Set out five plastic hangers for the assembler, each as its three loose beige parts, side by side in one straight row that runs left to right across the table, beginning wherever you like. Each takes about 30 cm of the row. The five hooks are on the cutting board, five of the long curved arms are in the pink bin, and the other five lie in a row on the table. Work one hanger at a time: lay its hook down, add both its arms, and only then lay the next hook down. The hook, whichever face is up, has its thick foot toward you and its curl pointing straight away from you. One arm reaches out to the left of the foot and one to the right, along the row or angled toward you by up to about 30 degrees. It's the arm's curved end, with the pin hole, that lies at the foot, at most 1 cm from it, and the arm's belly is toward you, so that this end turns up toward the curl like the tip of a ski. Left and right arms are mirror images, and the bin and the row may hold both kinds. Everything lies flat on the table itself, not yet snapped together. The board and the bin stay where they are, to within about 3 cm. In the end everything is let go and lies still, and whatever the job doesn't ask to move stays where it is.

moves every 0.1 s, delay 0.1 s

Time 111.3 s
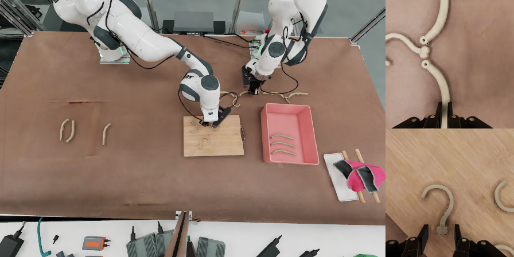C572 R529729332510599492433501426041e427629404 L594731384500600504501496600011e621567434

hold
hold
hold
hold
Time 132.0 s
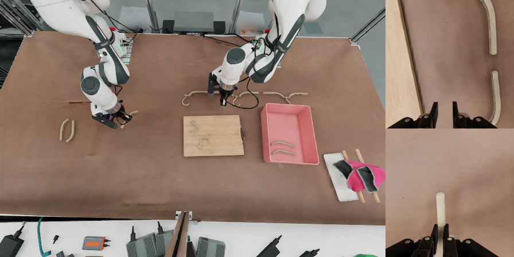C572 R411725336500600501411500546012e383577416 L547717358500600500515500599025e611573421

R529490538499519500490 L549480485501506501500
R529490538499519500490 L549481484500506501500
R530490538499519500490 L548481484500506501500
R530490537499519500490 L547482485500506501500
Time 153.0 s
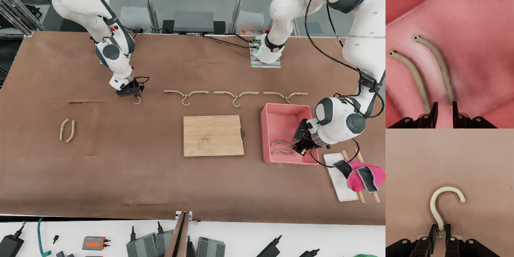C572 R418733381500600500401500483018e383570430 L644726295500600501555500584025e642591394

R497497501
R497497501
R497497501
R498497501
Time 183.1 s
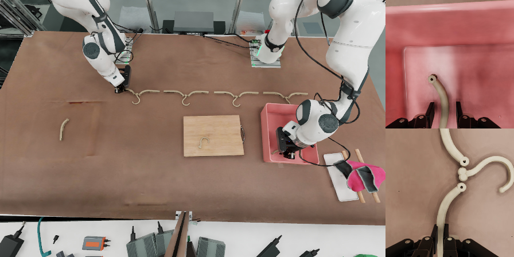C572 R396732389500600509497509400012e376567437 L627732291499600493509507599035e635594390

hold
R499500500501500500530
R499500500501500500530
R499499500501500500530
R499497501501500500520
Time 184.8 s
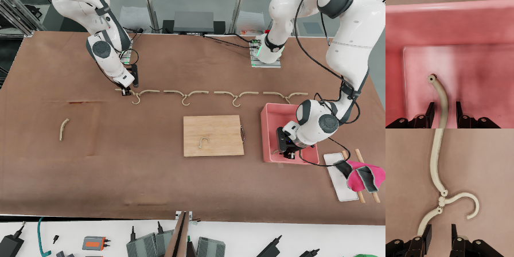C572 R410722378494600506517507402032e378566440 L627732291499600493509507599035e635594390

R545505474500485503500
R546507474500485503500
R546507474500485503500
R546506474500484503500
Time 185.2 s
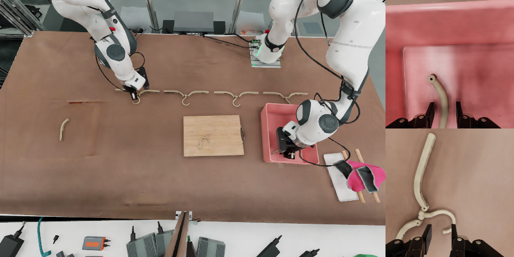C572 R421721370489599503532506405032e381569433 L627732291499600493509507599035e635594390

R547505474500484503500
R547504474499484503500
R547504474499484503500
R547504474499484503500
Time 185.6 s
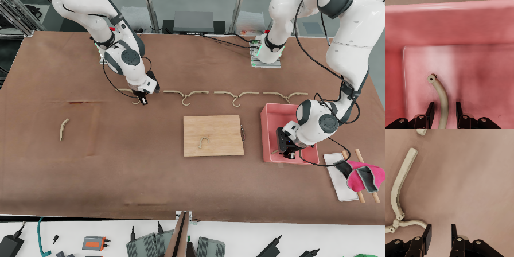C572 R433721361486599499546505411032e386573425 L627732291499600493509507599035e635594390

R546504474499483503500
R547504474499483503500
R547505474499482502500
R547505474499482502500
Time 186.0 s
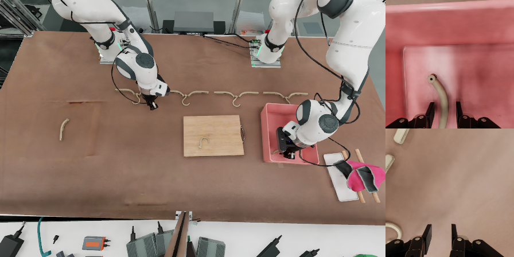C572 R444721353483598493558504419032e391577419 L627732291499600493509507599035e635594390

R547505474499481502500
R547505474499481503500
R547505474499481503500
R548505475499481502500
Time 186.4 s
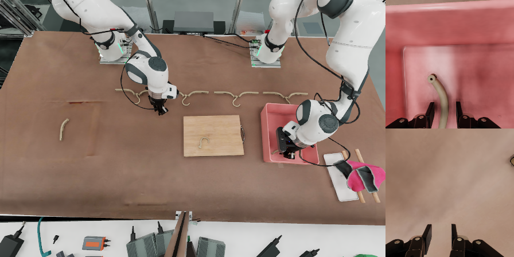C572 R456721344483598487570503429032e396583414 L627732291499600493509507599035e635594390

R548505475499481502500
R548505474499481502500
R548505474499482502500
R549505474498482502500
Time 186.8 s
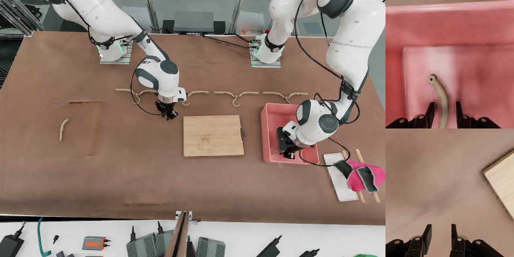C572 R468721336484597482581503441032e401589409 L627732291499600493509507599035e635594390

R549505475498482502500
R549506475498481502500
R549506475498481501500
R549506474498481501500
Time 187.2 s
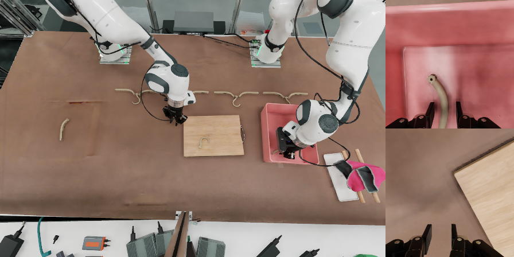C572 R479721327486596475589502455032e406596405 L627732291499600493509507599035e635594390

R549506474498481501500
R549505474498482501500
R550505475498482501500
R551505475498482501500
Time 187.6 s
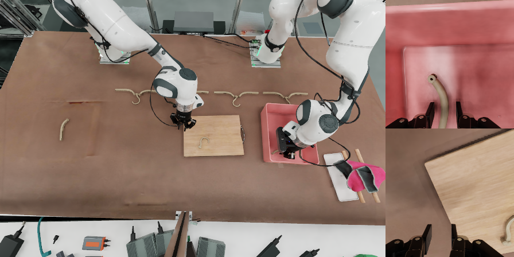C572 R491721318490595470595501470032e411605402 L627732291499600493509507599035e635594390

R550506476498482501500
R547506478498483501500
R540507483499486500500
R535506487500488500500
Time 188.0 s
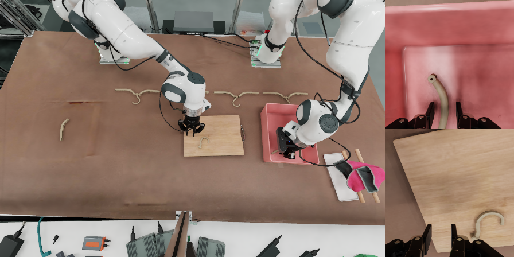C572 R502721311494594465599501484032e416614400 L627732291499600493509507599035e635594390

R530505490500489500500
R527504492500490500500
R525504494500491500500
R521504497500493500500
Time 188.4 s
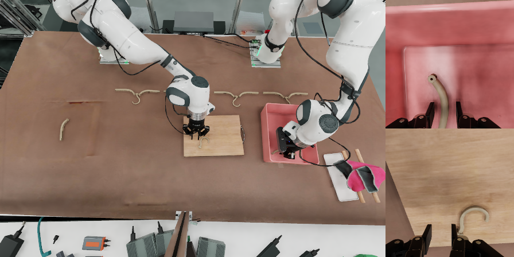C572 R508722306497593463600500492032e419622399 L627732291499600493509507599035e635594390

R520504499501493500500
R519504500501493500500
R518503500501493500500
R518504500501494500500
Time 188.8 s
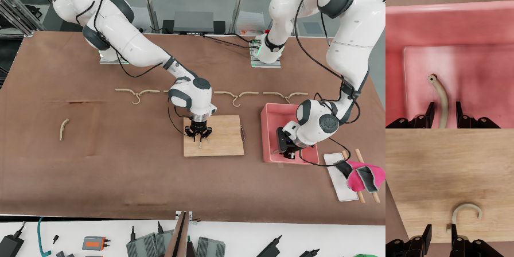C572 R511722304498593462600500496032e421626399 L627732291499600493509507599035e635594390

R517504502501494500500
R515504504501495500500
R513504506501496500500
R511504507502496500500
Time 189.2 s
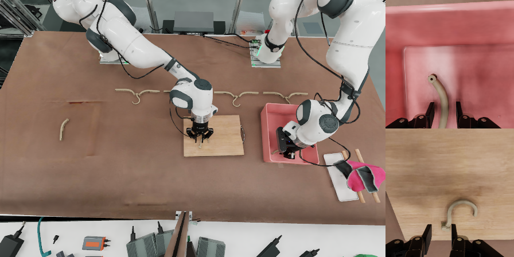C572 R513722302499592461600500498032e422629399 L627732291499600493509507599035e635594390

R510503507502496500500
R509503507502496500500
R508503506502497500500
R505503504
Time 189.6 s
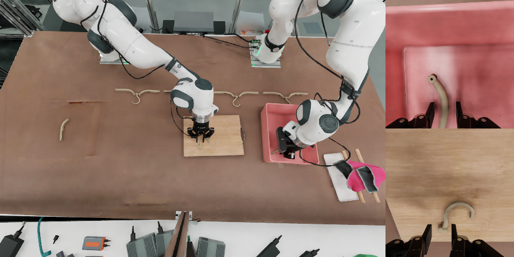C572 R514722303500593462600500500032e422630399 L627732291499600493509507599035e635594390

R503502502
hold
hold
hold
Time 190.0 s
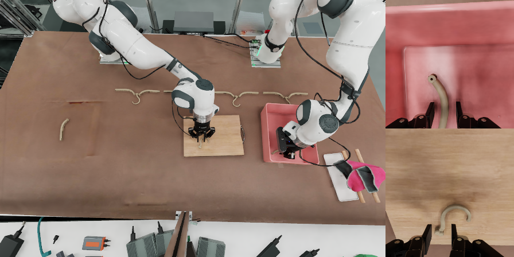C572 R516723303500593463600501502032e422631399 L627732291499600493509507599035e635594390

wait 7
R500503500
R499506499500502500500
R500509498
R500512498
R501510497
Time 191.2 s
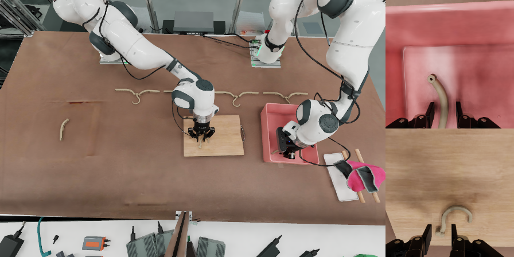C572 R515724304500593463600501502032e423632399 L627732291499600494509506599035e635594390

R501509497
R502508497
R502508497
R502508497
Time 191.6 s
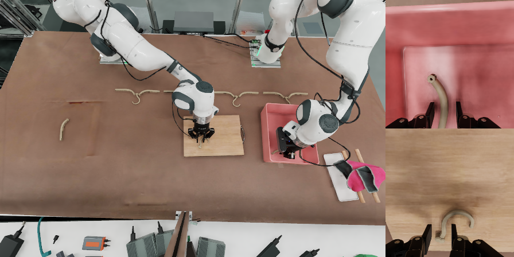C572 R515726304499593464600501501032e423634399 L627732291499600494509506599035e635594391

R502507497
R502506496
R502504496
R502503496
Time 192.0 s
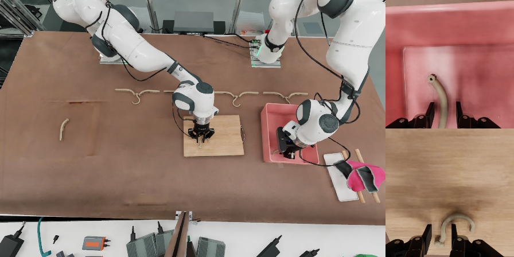C572 R515728304499593464600501501032e423635399 L627732291499600494509506599035e635594391

R501502496
R501502496
R501501496
R502501497
R502501498
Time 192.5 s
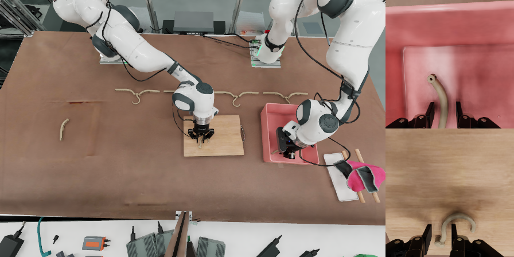C572 R515728303499593463600502501032e423636399 L627732291499600494509506599035e635594391

R503501498
R502501499
hold
hold
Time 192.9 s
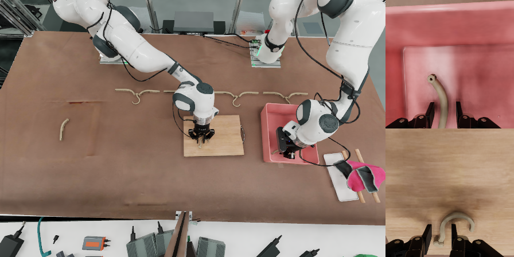C572 R515729303499593463600501500032e424636399 L627732291499600494509506599035e635594391

hold
hold
hold
R499500500500500500468 L500500500500500500465
R499500500500500500468 L500501500500500500465
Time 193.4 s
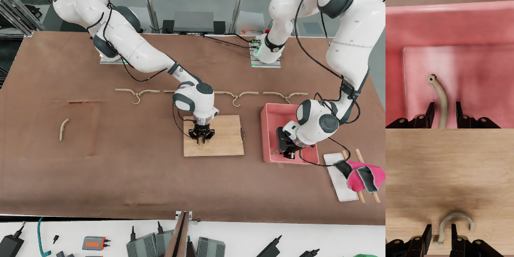C572 R516729303500593463600500500032e424636399 L627732291499600494509506599034e635594391

R499500500500500500469 L500500500500500500467
R499500500500500500484 L500500500500500500484
R499497500500500500492 L500498501500499500488
R499494501500500500492 L500495500500499500488
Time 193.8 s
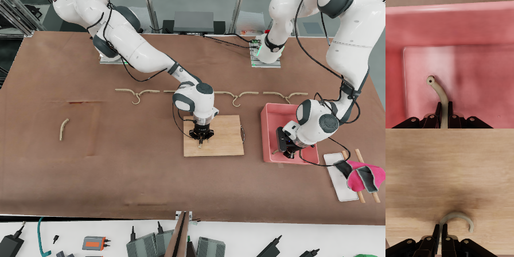C572 R516729303500593462600500500008e424636399 L627732291499600494509507599012e635594391

R495489502500502500493 L500487500500500500488
R490484504501503500493 L500481500
R478481509501508501493 L498470503
R466481515501511501493 L497462506501499500490
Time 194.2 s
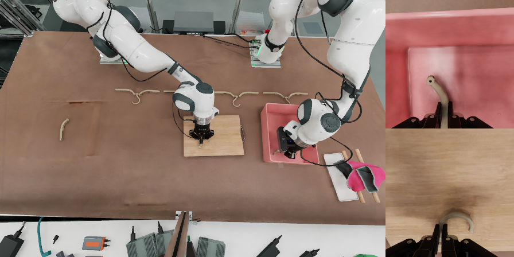C572 R516727302500592462600499498008e423635399 L627729291499600493509507599012e635593392

R453484522501515502493 L491457512501497500490
R445488526501516502493 L485455517501495500490
R440490529502517503493 L481457520501494500490
R438492531502517503493 L477459523501492499490
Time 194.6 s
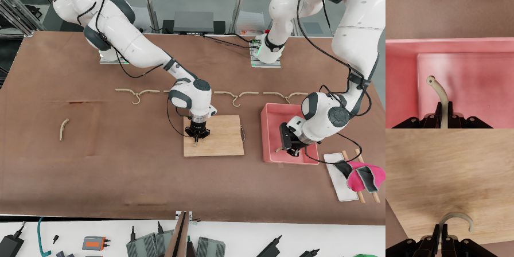C572 R508725305495593462598498482008e420625399 L624717292498600493508507599012e634586398

R438492532501517503493 L475461524501490499490
R440492532501517502493 L474463524501490499490
R441492532501517502493 L470472526501489499490
R441492532501517501493 L467481528501488499490
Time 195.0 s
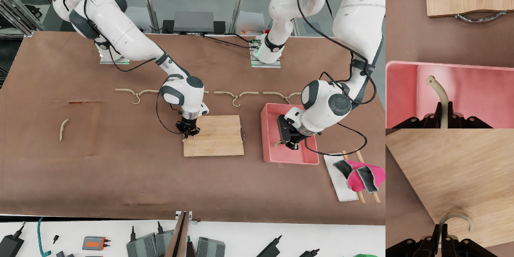C572 R493725310487593465593499464008e416613400 L616706298499600493501507600012e631579406

R442492532501517501493 L464489530501487499490
R443492533501517501493 L462495531501486499490
R443492534501517501493 L462497531501486499490
R445491534501517500493 L462497530501486499490
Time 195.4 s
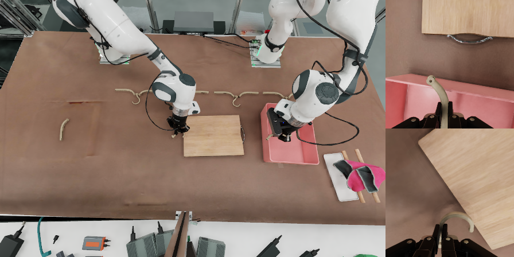C572 R479725315480593468585500447008e412604403 L605703307499600494491506599012e627575412

R445491533501517500493 L463497529500486499490
R445491533501517500493 L463496528500486499490
R446491533501517500493 L463496528500487499490
R446491533501517500493 L462496527499487499490
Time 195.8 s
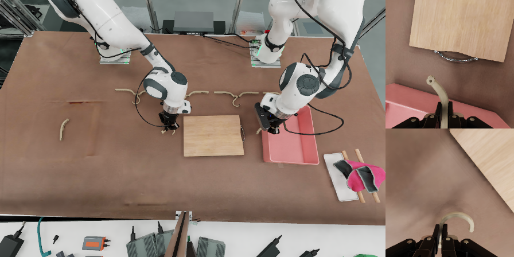C572 R466725321474593473573500432008e408597405 L593703316500600496479504598012e624573416

R447491533500517500493 L462496527499487499490
R447491533500517500493 L462496527499486499490
R447491533500517500493 L462497526499486499490
R448490533501517499493 L462499526499486499490
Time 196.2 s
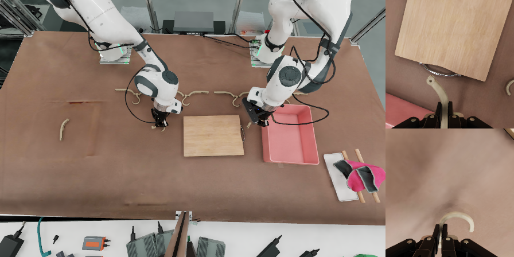C572 R452725327469592478559500419008e404591408 L582703325501600497468504595012e621572420

R448490533501517499493 L462500525499487499490
R449490533500517499493 L462501525499487499490
R448490533500517500493 L462502525499487500490
R450491533500516500493 L462502524499487500490
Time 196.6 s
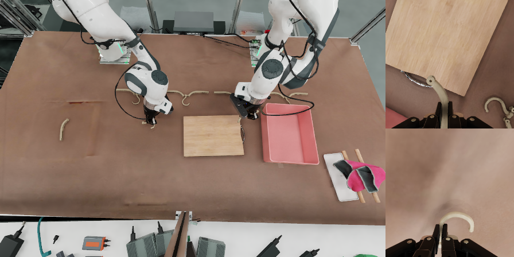C572 R438725333465592484542500409008e399586411 L570705334501600498458503591012e618571422

R450491533500516499493 L461502524498487500490
R450491533500517499493 L460502524498487500490
R450491533500517499493 L459502523498487500490
R450490533500517499493 L459503523498487500490
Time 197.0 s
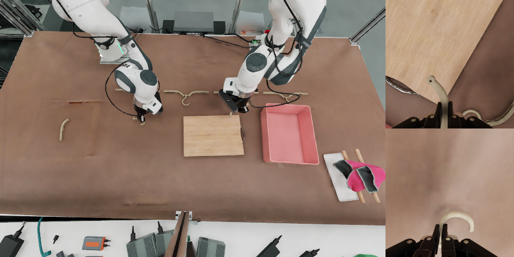C572 R425725338463592491524500403008e395582414 L559706344502600499448502585012e615571423

R451490533500517499493 L458504522498487500490
R452490533500516499493 L458506521498487500490
R453491533500517499493 L457508521498487500490
R453491533500517499493 L456510520499487500490
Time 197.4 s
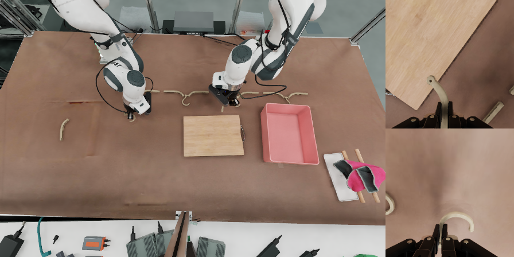C572 R411724344462592498505500400008e390579417 L548707353502600499438502579012e612571425

R454491532500517499493 L455512520499487500490
R454491532500517499493 L454513519499487500490
R454491532499517499493 L451513517499487500490
R454491532499516499493 L449513515499488500490
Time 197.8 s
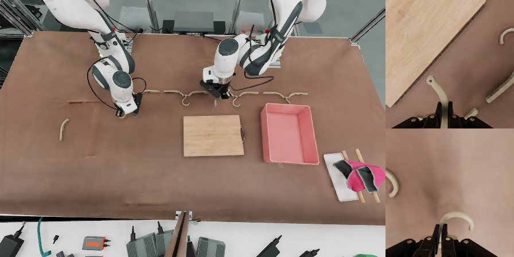C572 R398724350462592506486501401008e386576419 L538708363502600499430502571012e609572426

R455491533499516499493 L448513514498488501490
R455491533500517498493 L447513514498488500490
R456491533499517498493 L448513514498488500490
R456491532499517498493 L447513514499488500490
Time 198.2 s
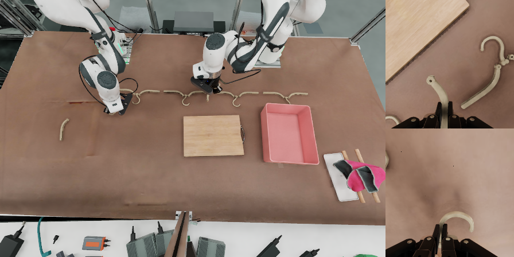C572 R384724356463592513468500405008e381574422 L527710372502600500422502563012e604574425

R457491532499517499493 L447514515499488500490
R459491533499517499493 L448514515499487500490
R459492532499517499493 L448514515499487500490
R460492532499517498493 L448514516498487499490
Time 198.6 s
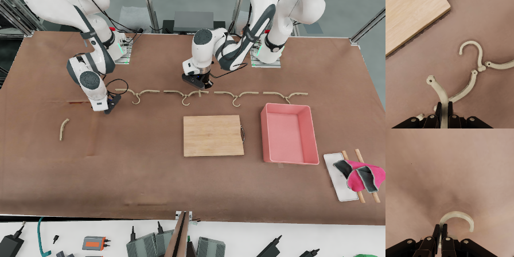C572 R370724362466592519451500413008e377572424 L515712380501600501416500554012e599576424

R460492532499517498493 L448514516498488499490
R460493532499517498493 L448514517498488499490
R461494531499517498493 L449515516499488499490
R463496531499516498493 L450515515499487498490
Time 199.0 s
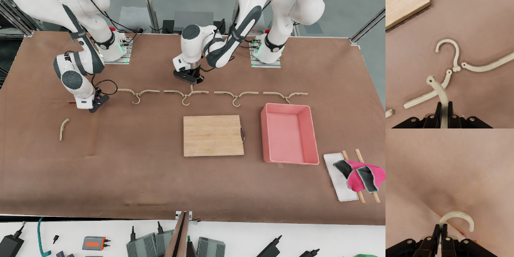C572 R356724368470592526435500424008e372570426 L502714389500600501410499544012e593580423

R471500527499514498493 L450515514498487498490
R478503524499511499493 L450516514498487498490
R485505521499509499493 L449516515497487498490
R491508518499506499493 L449517515497487498490
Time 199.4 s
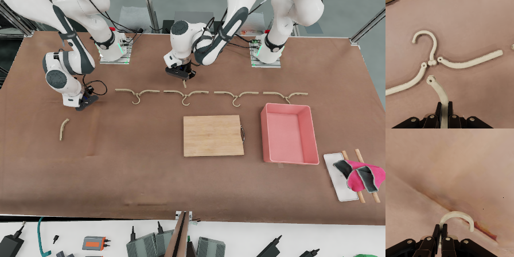C572 R345725373474592529424500435008e369570426 L491716398500600502406499534012e586584423

R495511515499504499493 L449517515497487498490
R496513513500503499493 L449517515497487498490
R498514512 L450518514497487499490
R499514511 L449520514497487499490
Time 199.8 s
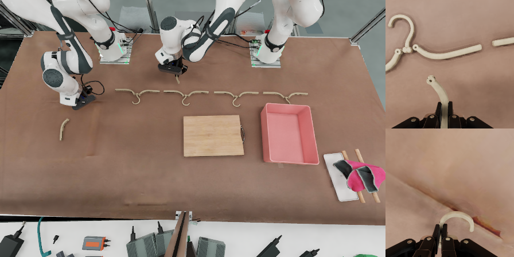C572 R342727375476593529421499439008e368570426 L479718406499600503403499523012e578590424

R500513509 L451521513497488499490
R501509509 L462518506497491498490
R501507508 L466521503497492498490
R502506507 L470522500496492498490
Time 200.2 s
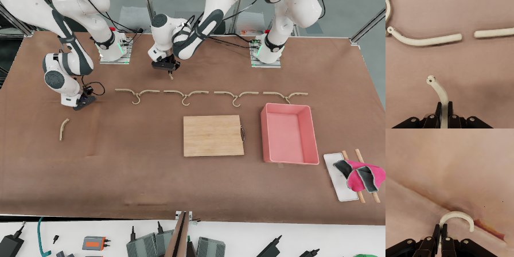C572 R342730376476592530420499440008e368572423 L469720414499600503401498514012e572596426

R502505507 L473522498496492498490
R502505507 L476523497496493498490
R502504507 L479523496496494498490
R502503507 L482522494496495499490
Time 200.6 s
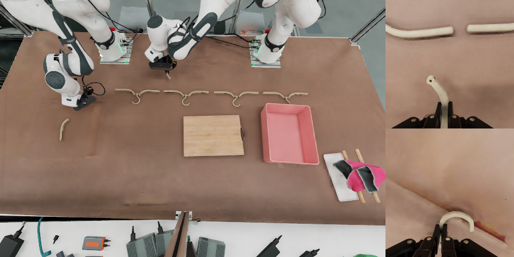C572 R342731376476593530420499440008e368572422 L464724417499600504400499509012e568600427

R502502507 L485520493496496499490
R502502506 L487519492495497499490
R502502506 L487519491495497499490
R502502505 L487518491495497499490
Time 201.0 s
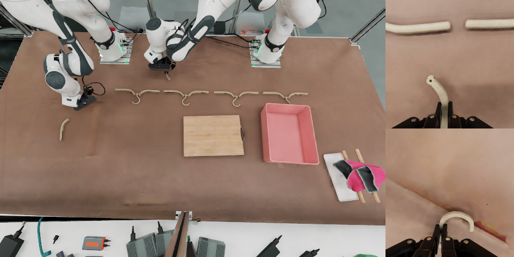C572 R341731376477592530420499440008e368572422 L462727418500600504400499508012e566603427

R502501504 L487518491495497499490
R502500502 L487518491495497500490
L488516490496497500490
L488514490496497500490
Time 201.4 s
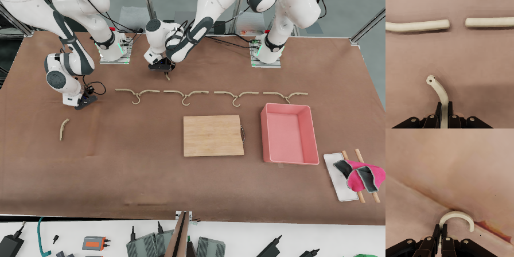C572 R342732378477592530420500440008e368572422 L462729418500600504400500508012e565605427

L488512490496497500490
R499498499 L488511490496497500490
R499498499 L489511491496497500490
R499498499 L489512491496497500490
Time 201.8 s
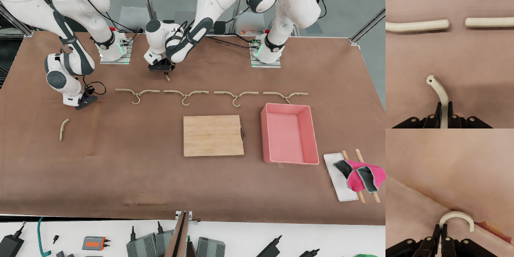C572 R342732378477592530420500440008e368572422 L462730418500600504400500507012e564605427

L489510492496498500490
L490507494497499500490
L492502496
L495498497
